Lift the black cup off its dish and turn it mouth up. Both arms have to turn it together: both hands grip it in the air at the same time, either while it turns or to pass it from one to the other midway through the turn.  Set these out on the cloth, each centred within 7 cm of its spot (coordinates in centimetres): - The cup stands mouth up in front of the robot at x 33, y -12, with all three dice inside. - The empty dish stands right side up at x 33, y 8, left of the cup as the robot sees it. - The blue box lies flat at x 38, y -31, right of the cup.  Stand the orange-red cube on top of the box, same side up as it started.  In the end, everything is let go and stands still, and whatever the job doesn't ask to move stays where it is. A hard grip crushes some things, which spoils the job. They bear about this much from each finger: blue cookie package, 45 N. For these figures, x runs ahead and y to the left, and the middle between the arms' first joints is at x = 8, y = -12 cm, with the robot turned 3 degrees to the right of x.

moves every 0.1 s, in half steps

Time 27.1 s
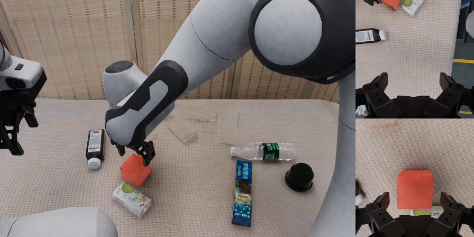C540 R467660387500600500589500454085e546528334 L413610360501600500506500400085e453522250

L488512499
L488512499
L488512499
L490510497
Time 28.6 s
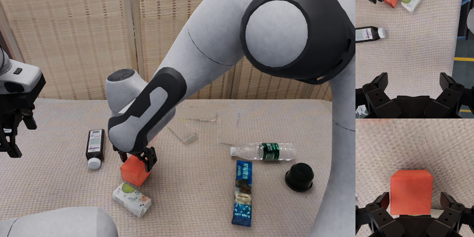C540 R468667386501600498589498455085e544530337 L411612360499600500504500400085e454521250

R487566509
R483540511506502502500
R481520515508502502500
R483514515508502502460
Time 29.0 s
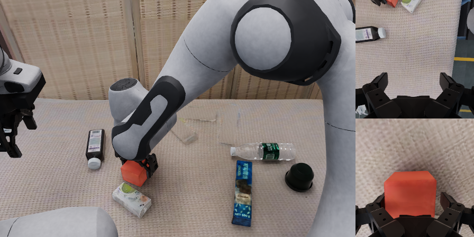C540 R468672385501600497589498455083e542533340 L411612360499600500504500400085e454521250

R485512515508502502460
R487514515506502502460
R487514515506502500460
R487514513506502500460
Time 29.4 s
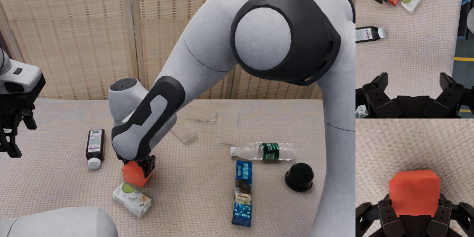C540 R468672385500600497589499454060e542533339 L411612360499600500504500400085e454521250

R489514513506502500460
R489514513506502500460
R489514511504500500460
R489494509
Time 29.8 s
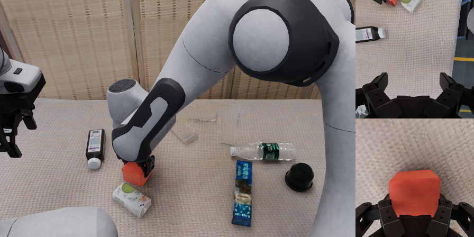C540 R468672386501600499589499454060e542533339 L411612360499600500504500400085e454521250

R492476508
R494444506
R498416502
R502388496
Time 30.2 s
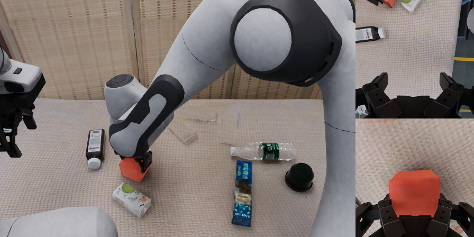C540 R465668388500600501589501454060e542532338 L411612360499600500504500400085e454521250

R509366490
R513392487
R517428485
R517464481494496500490
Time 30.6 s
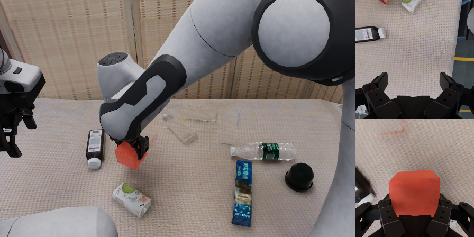C540 R464654390500600503588502453060e546526332 L411612360499600500504500400085e454521250

R519486479492496500490
R519494479492496500490
R517492479492496500490
R515490483494496500490
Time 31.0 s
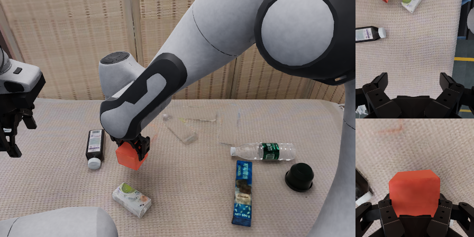C540 R465654388500600501588501453060e546526332 L411612360499600500504500400085e454521250

R511488489
R508488492
R504492496
hold
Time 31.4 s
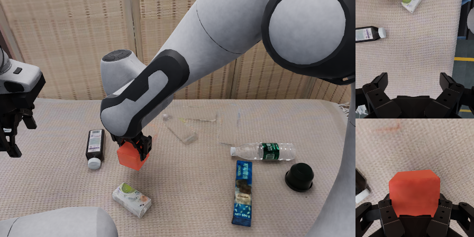C540 R467652387500600500589500454060e548525331 L411612360499600500504500400085e454521250

hold
R498504502
R498504502
R498504504
R498504504
R498504504
R498504504
R498504504
R498504502
R516484499
R536462494
R565462486
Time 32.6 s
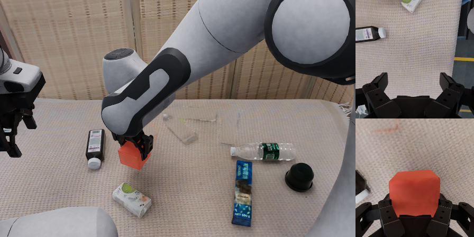C540 R469651387499600499589500454060e549524329 L411612360499600500504500400085e454521250

R591464479
R606470470
R588478471
R588484469
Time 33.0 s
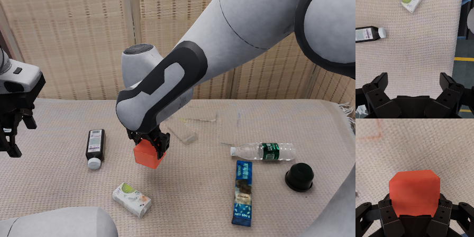C540 R481649385501600497588498453060e554519322 L411612360499600500504500400085e454521250

R586486469506498502490
R594490469506498502490
R579490476506498502490
R583488477506498502490
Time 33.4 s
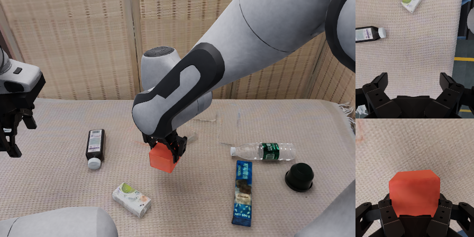C540 R493649381501600497589498454060e558516315 L411612360499600500504500400085e454521250

R587486479508498502490
R595488477508498502490
R581488480508500500490
R583486481508500500490
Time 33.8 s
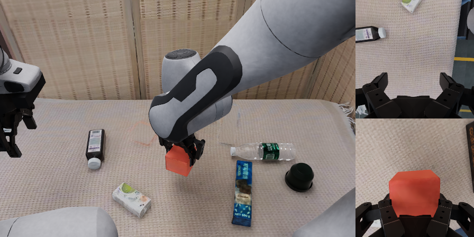C540 R505649378501600497588498453060e562514308 L411612360499600500504500400085e454521250

R585486479508498502490
R593488477506498502490
R579488482506498502490
R583488483508498502490
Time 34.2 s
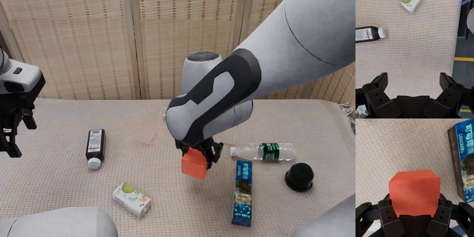C540 R517648376501600497588498453060e565512300 L411612360499600500504500400085e454521250

R585488483508498502490
R593488479508498502490
R577488482508498502490
R579488482508498502490
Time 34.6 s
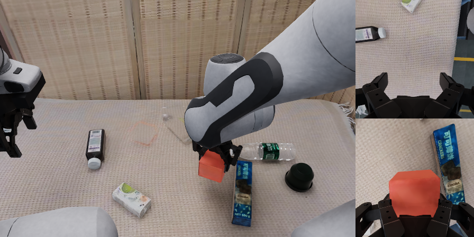C540 R529648373501600497589498454060e569512293 L411612360499600500504500400085e454521250

R583490481508498502490
R593492479508500500490
R577492482508500500490
R569508484508498500490
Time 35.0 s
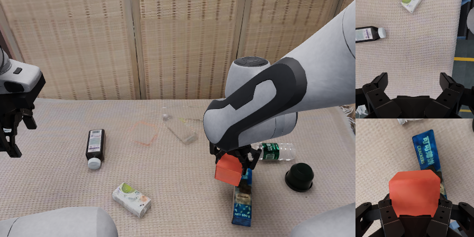C540 R540649370500600497588498453060e571512287 L411612360499600500504500400085e454521250

R559520487508498500490
R555530489506498500490
R550532493506498500490
R540526496506496500490
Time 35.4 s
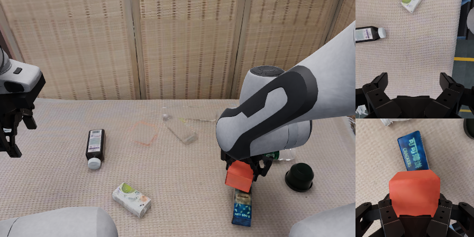C540 R548653368499600498588500452060e572512286 L411612360499600500504500400085e454521250

R526526501506496498490
R516524505504496498490
R510524507
R508524508
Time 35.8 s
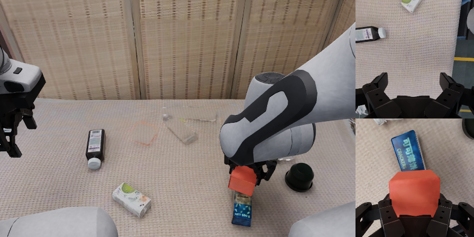C540 R549656367499600498588500453060e572512288 L411612360499600500504500400085e454521250

R508524508
R508524508
R508524508
R506518508
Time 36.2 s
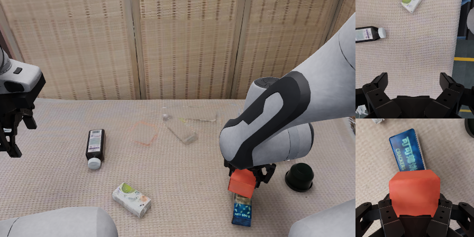C540 R550659367499600498588500452060e571512292 L411612360499600500504500400085e454521250

R506512506
R506506508504496498490
R506502508504496498490
R506500508504496498490
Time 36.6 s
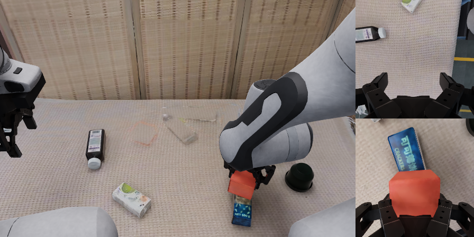C540 R550660367499600498588500453060e571512294 L411612360499600500504500400085e454521250

R506500508504496498490
R504500506
R504502504
hold
